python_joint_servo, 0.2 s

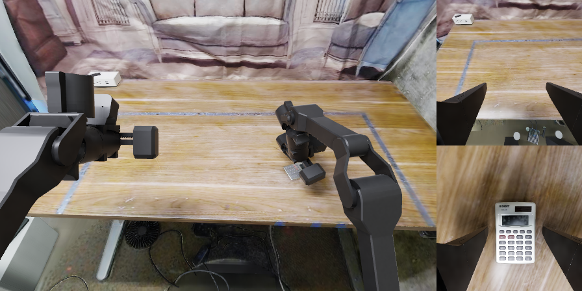R joints 11 137 114 -64 17 80, 476 -212 15, 11 -28 -95, -94 -34 -1, 77. L joints 0 70 73 -45 0 0, 351 250 264, 74 0 -67, 0 -100 -1, 86. Camera -13 25 630, 69 4 -72, 3 -100 -2
right.servo_j([0.184, 2.386, 1.996, -1.122, 0.300, 1.405])
right.gripper.move(0.077)
left.servo_j([-0.005, 1.223, 1.272, -0.778, -0.008, 0.002])
left.gripper.move(0.086)

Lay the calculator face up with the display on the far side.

right.servo_j([0.184, 2.385, 1.990, -1.117, 0.300, 1.405])
right.gripper.move(0.041)
